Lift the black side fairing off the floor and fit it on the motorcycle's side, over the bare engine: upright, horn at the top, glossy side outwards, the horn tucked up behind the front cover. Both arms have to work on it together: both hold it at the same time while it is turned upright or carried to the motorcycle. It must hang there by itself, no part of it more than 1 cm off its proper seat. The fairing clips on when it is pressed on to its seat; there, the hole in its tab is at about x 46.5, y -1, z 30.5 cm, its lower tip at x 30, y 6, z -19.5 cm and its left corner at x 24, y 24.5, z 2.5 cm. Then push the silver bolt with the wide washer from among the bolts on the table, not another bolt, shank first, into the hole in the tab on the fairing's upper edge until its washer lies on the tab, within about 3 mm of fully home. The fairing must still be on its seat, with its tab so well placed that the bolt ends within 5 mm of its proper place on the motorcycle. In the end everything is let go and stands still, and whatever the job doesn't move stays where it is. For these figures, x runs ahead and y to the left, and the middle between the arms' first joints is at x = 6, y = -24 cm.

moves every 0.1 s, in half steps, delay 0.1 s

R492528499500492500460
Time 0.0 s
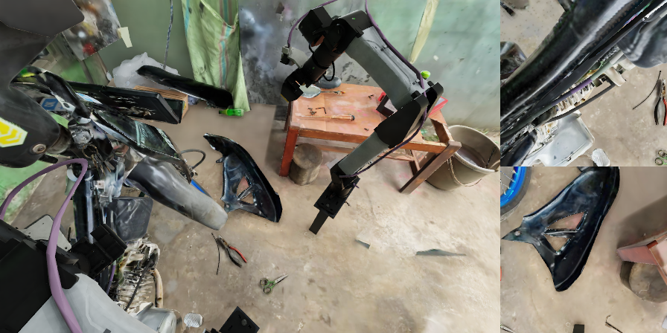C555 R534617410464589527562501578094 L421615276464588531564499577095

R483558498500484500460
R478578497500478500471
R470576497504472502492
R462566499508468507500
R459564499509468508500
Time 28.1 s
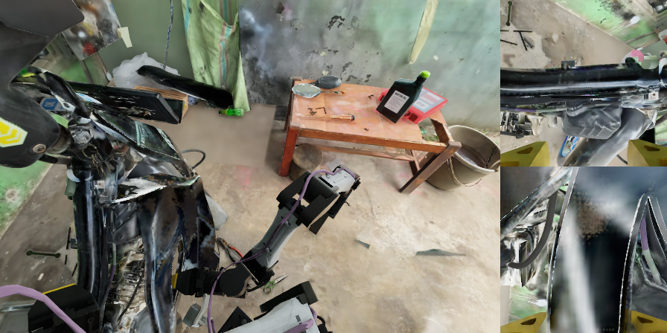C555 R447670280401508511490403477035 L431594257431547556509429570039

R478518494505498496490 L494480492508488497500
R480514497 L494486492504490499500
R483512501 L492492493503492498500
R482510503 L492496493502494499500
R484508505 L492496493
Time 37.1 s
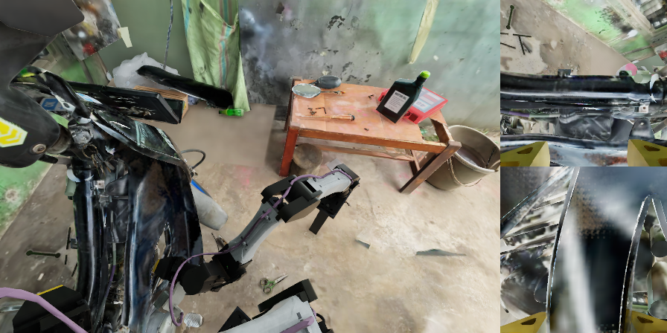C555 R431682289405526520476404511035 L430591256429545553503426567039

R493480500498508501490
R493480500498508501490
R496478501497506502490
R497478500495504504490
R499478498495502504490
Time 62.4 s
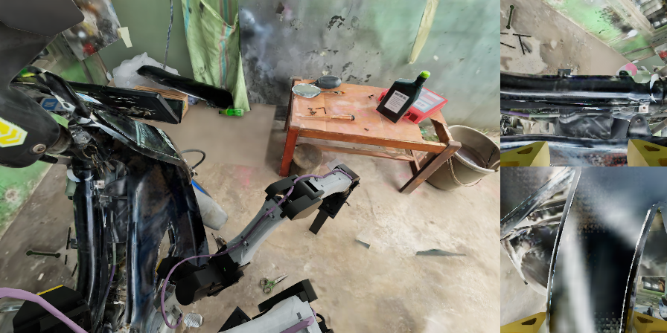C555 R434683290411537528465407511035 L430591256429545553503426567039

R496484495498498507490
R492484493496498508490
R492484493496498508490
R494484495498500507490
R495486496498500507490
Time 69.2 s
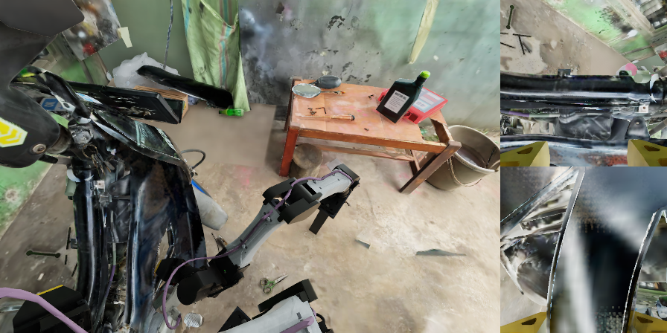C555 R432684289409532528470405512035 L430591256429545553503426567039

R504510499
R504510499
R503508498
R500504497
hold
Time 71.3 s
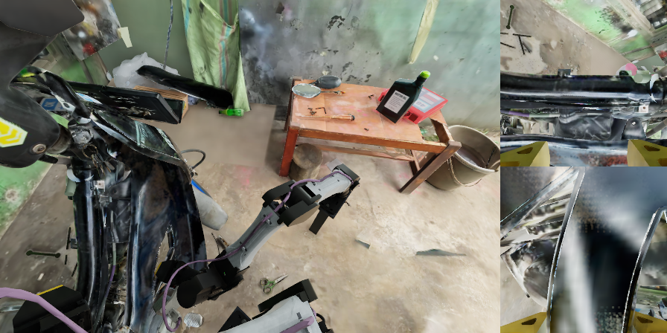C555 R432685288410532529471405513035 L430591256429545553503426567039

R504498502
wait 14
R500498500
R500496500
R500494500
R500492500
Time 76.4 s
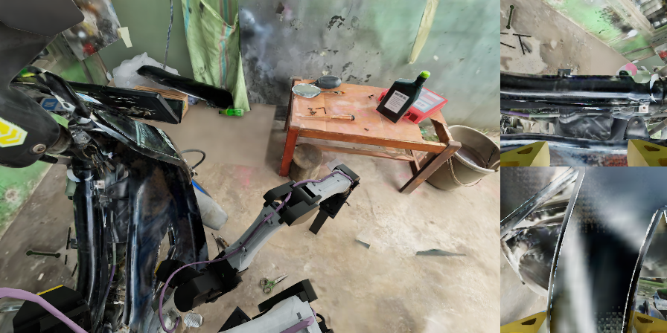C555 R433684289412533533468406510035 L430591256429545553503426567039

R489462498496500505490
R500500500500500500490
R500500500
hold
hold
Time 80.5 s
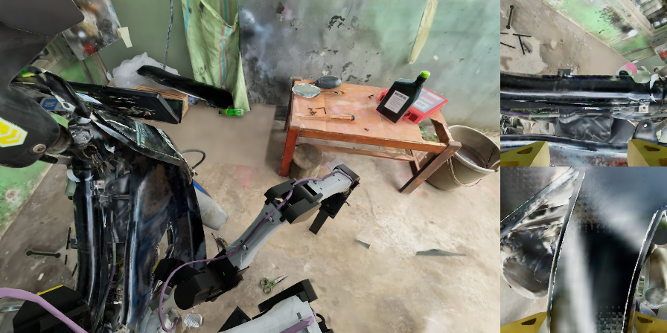C555 R433681289410531532471405511035 L430591256429545553503426567039

R503506498
hold
hold
hold
hold
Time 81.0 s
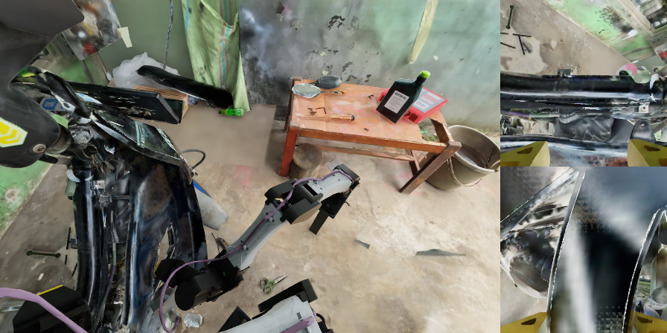C555 R433681289411532532470405511035 L430591256429545553503426567039

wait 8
R498498501
hold
R498496501
R497496502
R496494501
R496494501
R496492501
R496492501
R493490500
R493490500
R493488500
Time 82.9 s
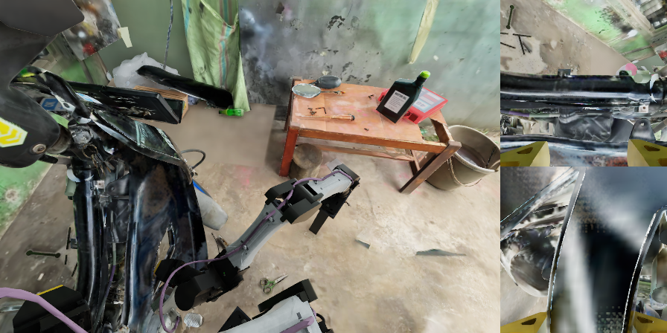C555 R433681289411532532469405511035 L430591256429545553503426567039

R491488502
R491488502
R491486502
R490486503
R488484501
R488484501
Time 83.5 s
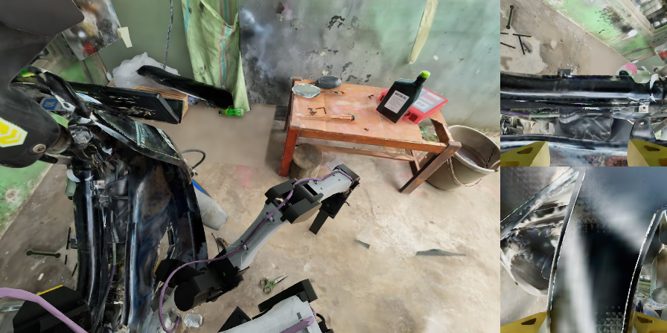C555 R433681289411533532469406510035 L430591256429545553503426567039

R488484501
R490486503
R490486503
R491486502
R494490499
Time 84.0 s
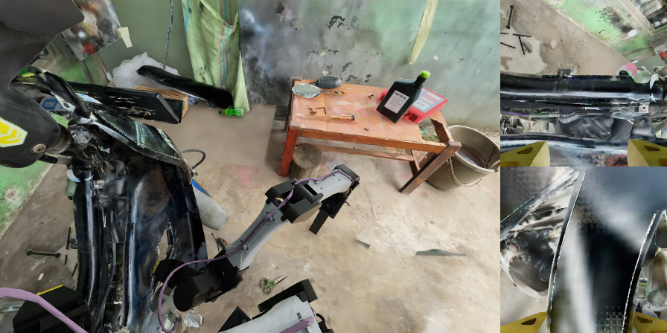C555 R433680288411533531469406511035 L430591256429545553503426567039

R496494501
R498496501
R498496501
hold
hold
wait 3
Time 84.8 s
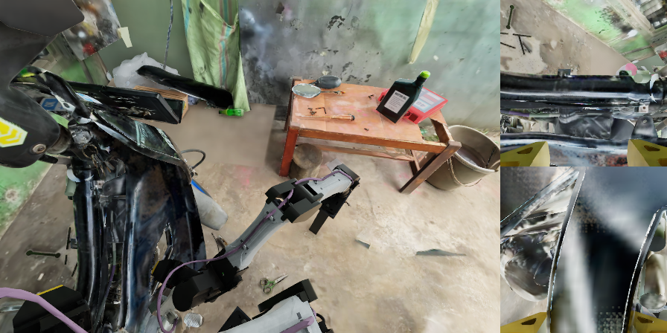C555 R432680288411532531470405511035 L430591256429545553503426567039

hold
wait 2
R500506503
R500510503503502500490
R500514503
R501516504
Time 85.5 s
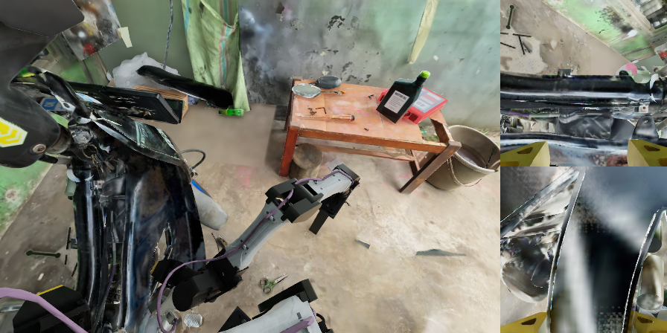C555 R432679288410532531470405511035 L430591256429545553503426567039

R502518503
R502520503
R501518504
R499518506
R496516505
R496514505
R494514505
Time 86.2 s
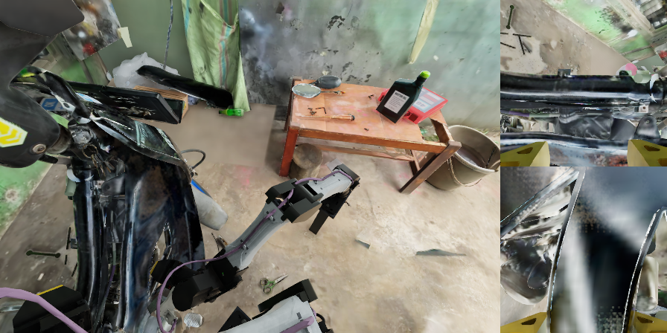C555 R432678287410531530471405511035 L430591256429545553503426567039

R493516508502504499490
R492514506
R490514507
R489512508500504500490
R487512510
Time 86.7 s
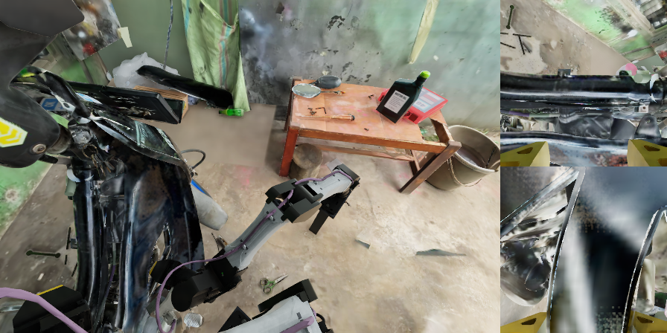C555 R432678287410531530471405511035 L430591256429545553503426567039

R487510510501504502490
R484510509
R484510512
R483510511502504503490
R482512513
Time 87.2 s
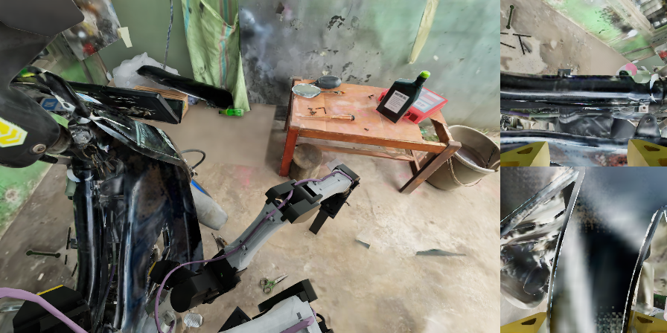C555 R431678287410531530472405512035 L430591256429545553503426567039

R481510515
R482512516502504503490
R482512516
R481512517502504503490
R479512516504504505490
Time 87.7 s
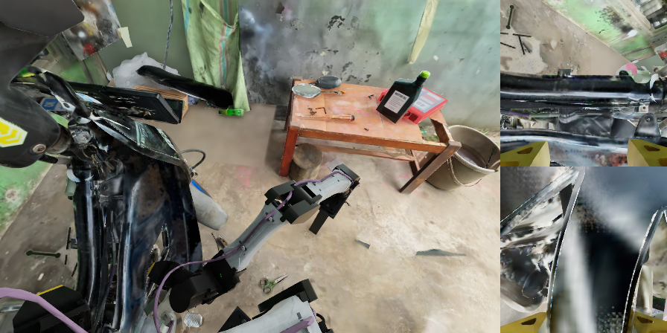C555 R430678287410530530472405512035 L430591256429545553503426567039

R479512519504504505490
R479512519504504505490
R482512516502504503490
R484512515
R484512515
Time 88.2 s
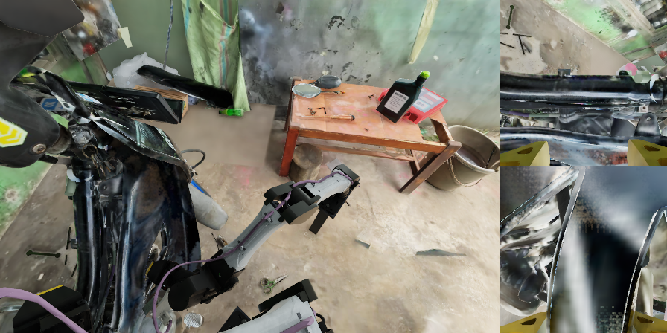C555 R429678287409529530473404512035 L430591256429545553503426567039

R485510514
R485510514
R488512517
R491512517
R492512516
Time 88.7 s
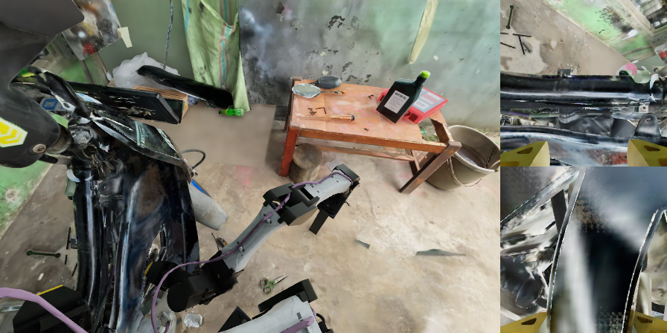C555 R428678287409528531475404512035 L430591256429545553503426567039

R494508512
R496504508
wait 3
R500504500
R500504500
R498504501
R498506501500500500490
R498506501
R497508500
R497508500
R496510501
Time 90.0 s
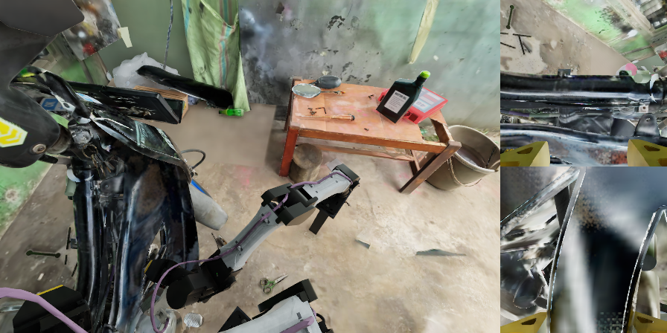C555 R427679288409527532475404512035 L430591256429545553503426567039

R497510500
R497510500
R497510500
R499510498
R500510500
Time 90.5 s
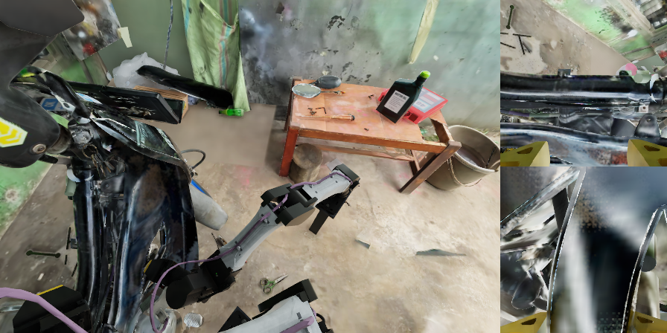C555 R427679289409527533475404512035 L430591256429545553503426567039

R500510500
R502510499
R502510499
R502508499
R502508499
R502508499
R502508499
R502508499
R502508499
R502508499
R502508499
R502510499
R504512499
R507514500
R507516500
R507516500
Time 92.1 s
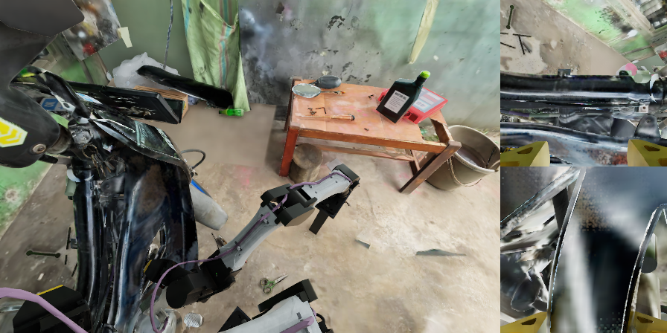C555 R427679289409526532476404511035 L430591256429545553503426567039

R507514500
R508514501
R508514501
R506510501
R503504500
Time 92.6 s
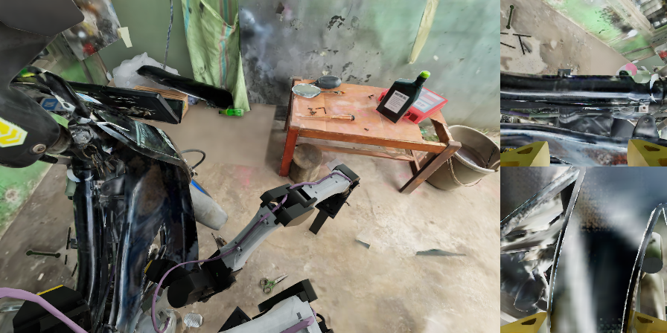C555 R427680289409526532476404510035 L430591256429545553503426567039

hold
hold
hold
hold
hold
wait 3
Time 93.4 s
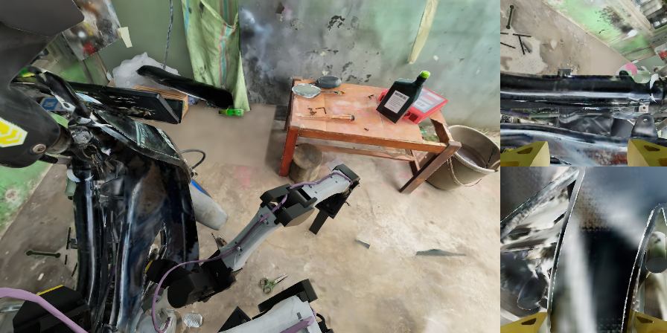C555 R427680289409527532475404509035 L430591256429545553503426567039

R498498501
R498498504
R495498504497502500490
R494496505
R492496506499504498490
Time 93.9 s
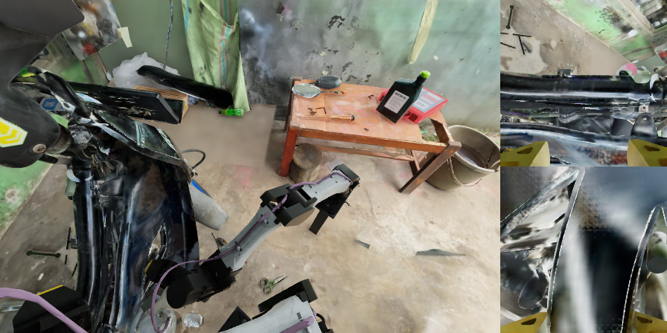C555 R427680289409528532474404510035 L430591256429545553503426567039

R493498508
R493502508502502496490
R493504510
R492502509
R492500509
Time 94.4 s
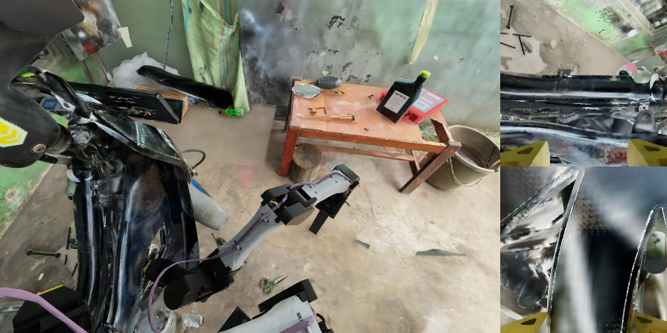C555 R427680289410531532472405512035 L430591256429545553503426567039

R490498507
R490498507
R490498507
R492498506
R493498508
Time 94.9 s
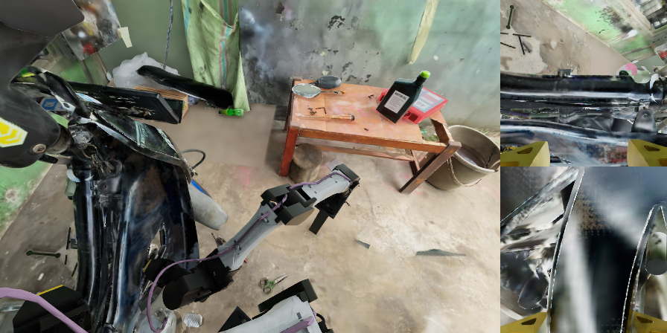C555 R426680289411531532472405512035 L430591256429545553503426567039

R495498506
R495498506
R496498505
R496498505
R496498505
R496498505
R496498505
R496498505
R496498505
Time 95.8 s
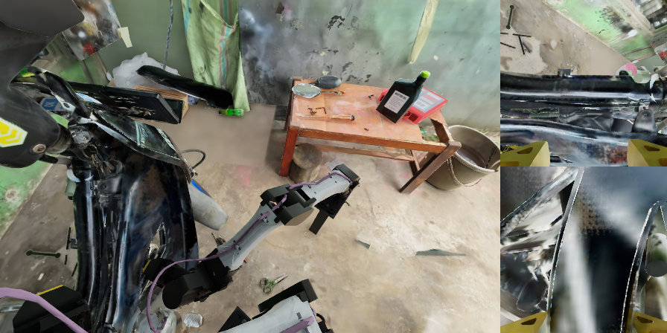C555 R426680289410531532472405512035 L430591256429545553503426567039

R496498508
R491500512
R487502512
R482502513
R481502515
R482502513
R484502512
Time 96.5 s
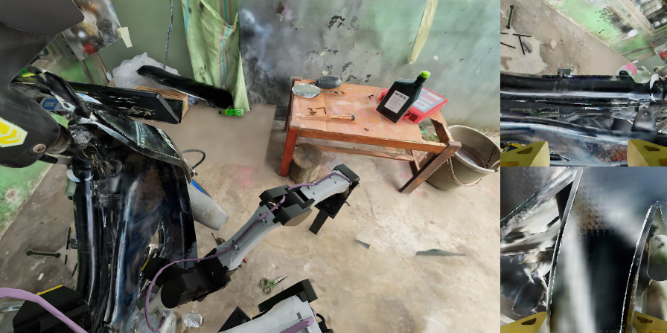C555 R425680290411530533473405512035 L430591256429545553503426567039

R483502511
R483502511
R486502511
R486502511
R486500511
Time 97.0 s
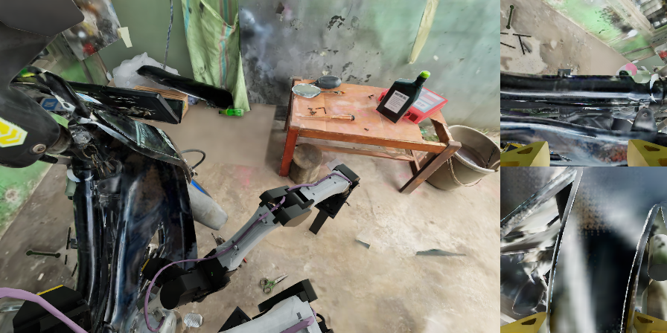C555 R425680290411530534473405512035 L430591256429545553503426567039

R486502511
R486502511
R484502509
R483502511
R483502511
R483502511
R486502511
R486502511
R500500500500500500490
hold
R501500502
R503500500
R506500501
R507500500
R507500500
R510500500
R512500499
R514500499
R516500498
R516500498
R516500498
R514500499
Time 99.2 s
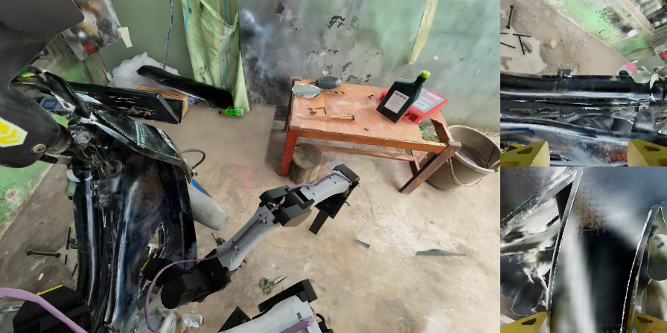C555 R425680290411529534473404512035 L430591256429545553503426567039

R514500499
R514500499
R514500499
R514500499
R516500498
R514500499
R520498497
R526496495
R530494493
R532494493
R537492492
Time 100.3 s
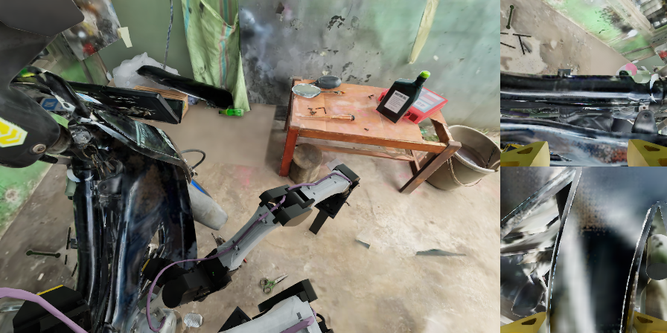C555 R425680290410529533474404512035 L430591256429545553503426567039

R537492492
R535492493502504496490
R534492495502506496490
R532492496502508496490
R532492496503508498490
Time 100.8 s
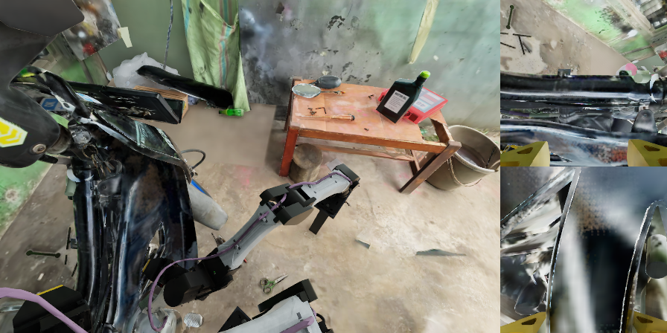C555 R425680289410529531473404512035 L430591256429545553503426567039

R532492496503508498490
R530494497503508498490
R530494497503508498490
R529494498503508498490
R529494498503508498490
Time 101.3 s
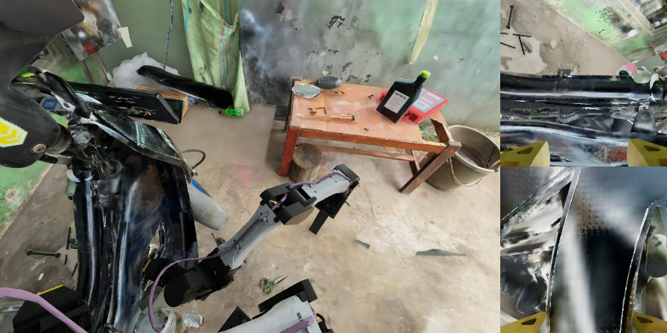C555 R426680289410530531473405512035 L430591256429545553503426567039

R528492497503508498490
R528492497503508498490
R526492498503508498490
R527492499503508498490
R528492497502508499490
R528492497503508498490
R526492498503508498490
R526492498503508498490
R522494499503508498490
R514496502503508498490
R506498505503508498490
R499500506503508498490
R492502509504508499490
R490504510506508501490
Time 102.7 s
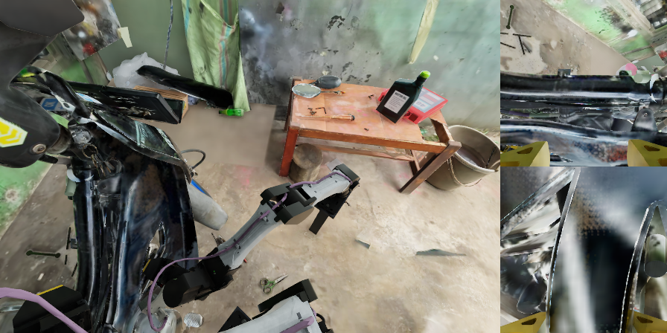C555 R426680289410531531472405514035 L430591256429545553503426567039

R489504508506506501490
R486506508
R483506511
R480506510
R476508511
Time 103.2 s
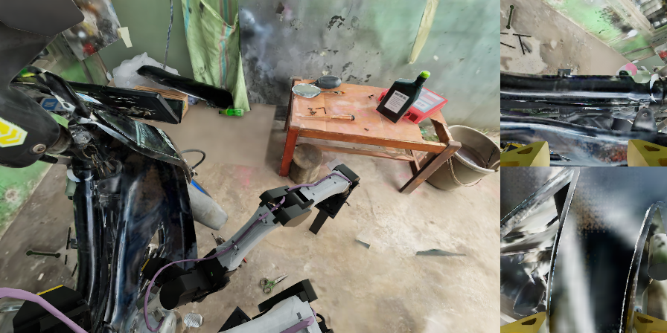C555 R425680290411530535473405513035 L430591256429545553503426567039

R471510512
R465510514
R462512513
R459512516500492500490
R461512517498490501490
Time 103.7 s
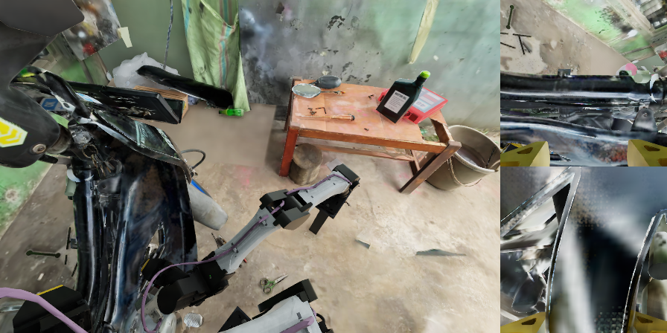C555 R425680290413529539473404513035 L430591256429545553503426567039

R458512517498488501490
R455514517497488500490
R452514519497488500490
R500500500500500500490
R500500500500500500490
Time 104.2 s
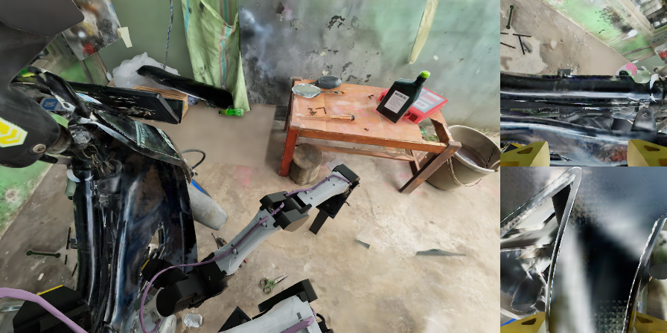C555 R425680290414529541474404512035 L430591256429545553503426567039

R500502503
R501502502
R503502500
hold
hold
hold
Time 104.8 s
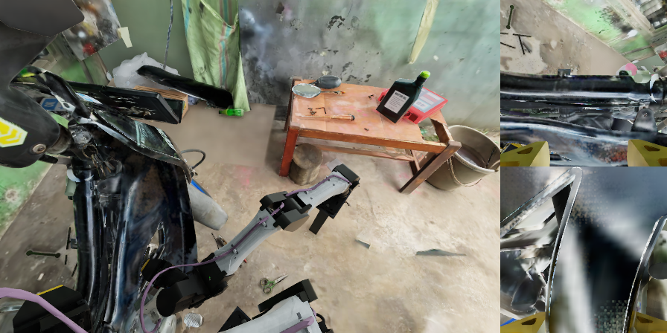C555 R425680290413529541474404512035 L430591256429545553503426567039

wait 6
R507500500
R512498496
R515498493
R520496493
R524494492
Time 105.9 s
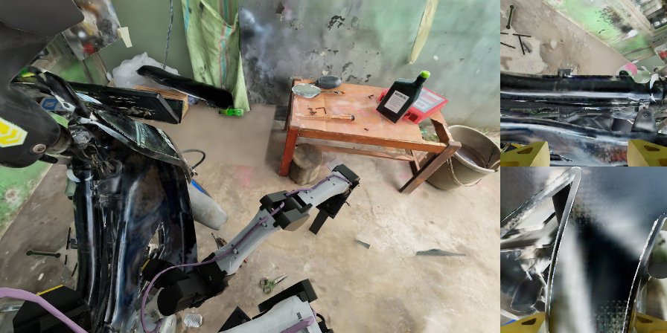C555 R425680290413528540474404512035 L430591256429545553503426567039

R522494493
R522494493
R521496494
R521496494
R521494494
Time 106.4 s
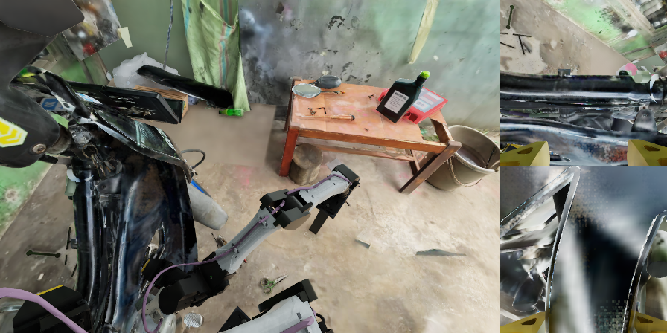C555 R425680290412529539474404513035 L430591256429545553503426567039

R521496494
R519496495
R518496497
R518496497
R516496498
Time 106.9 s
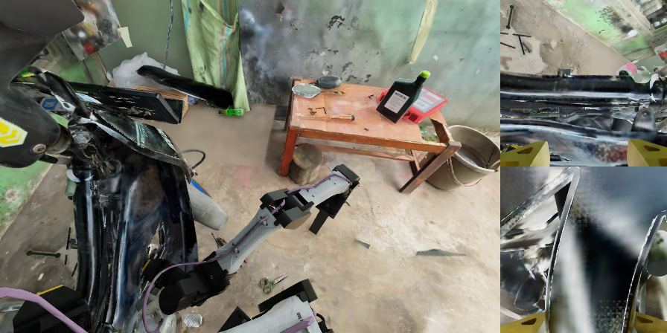C555 R425680289412530538474404513035 L430591256429545553503426567039

R516496498
R516496498
R516496498
R516496498
R516496498
R516496498
R510498500
R504500502
R499500506502502499490
R496502505
R493504508
R489504508503500500490
R489504508
R489504508
R489504508
R489504508
R489504508
R490504507
R490504507503500500514
R492504506502500499510
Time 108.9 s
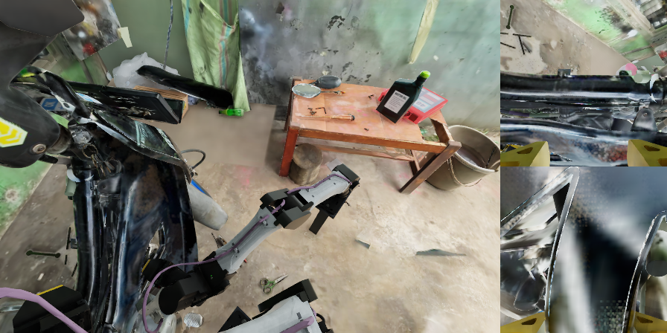C555 R425680289412530538474404513035 L430591256429545553503426567039

R492502506502500499508
R491496504
R491496504
R491496504
R491496504
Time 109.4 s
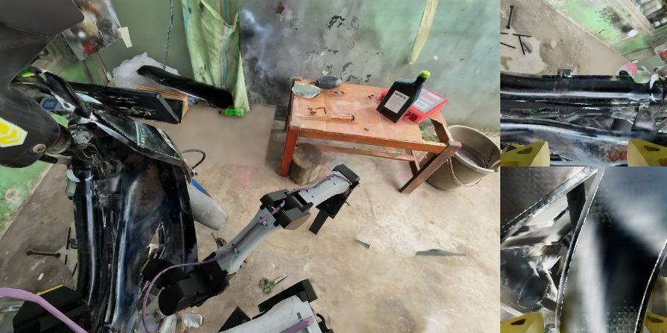C555 R426681290413530539472405512044 L430591256429545553503426567039

R491496504
R491496504
R491496504
R491496504
R491496504
R491496504
R491496504
R491496504
R491496504
R491496504
R491496504
R501498502498498501500
R512500496499498498500
R521496494
R530492490
R541488484
R548486474
R560480460500494497500
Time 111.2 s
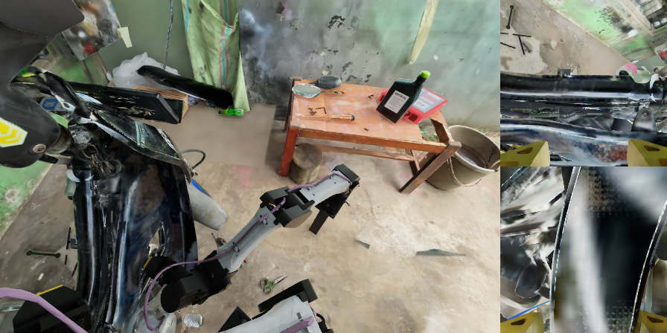C555 R427681292413530540473404513044 L430591256429545553503426567039

R566476455502496496500
R563476460504496495500
R559478465506498495500
R558478464505496496500
R555482456502492496500
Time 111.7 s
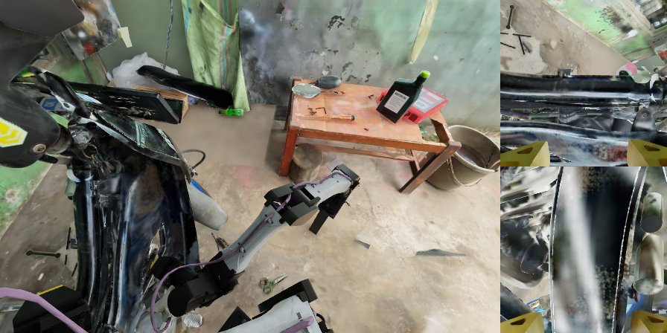C555 R433677292414528544475404513044 L430591256429545553503426567039

R553492447500488493500
R552502443501486492500
R550506444500486490500
R552506446500486490500
R547506449500486490500
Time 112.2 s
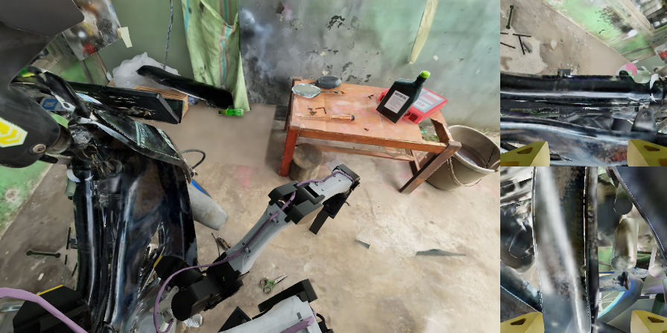C555 R436675290415527545477404514044 L430591256429545553503426567039

R542504450500486490500
R536506452501486492500
R535508453503486490500
R535508453503484490500
R535508453502484489500
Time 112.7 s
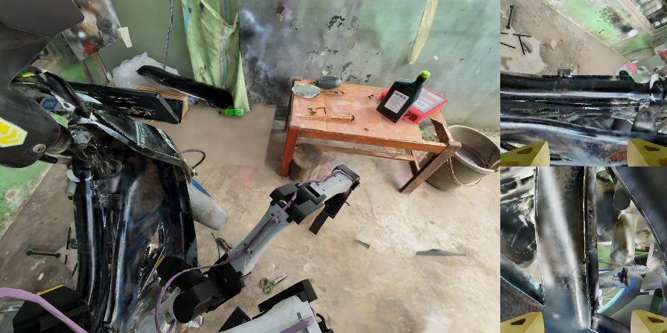C555 R437674290415527545477404514044 L430591256429545553503426567039

R530508457500486490500
R517506467498488494500
R505506486499492496500
R497508502
R495504506
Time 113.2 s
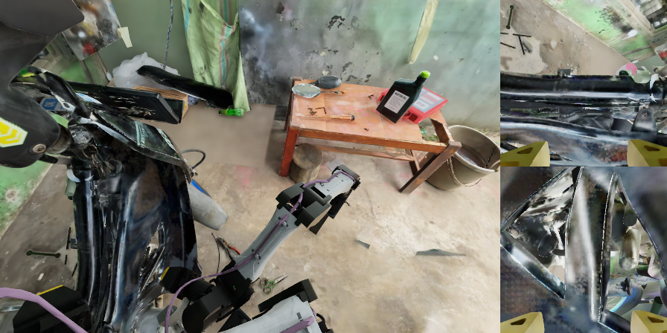C555 R442675283413530539472405511044 L430591256429545553503426567039

R496500505
R498498504
R497498502
R497494502
R496494501
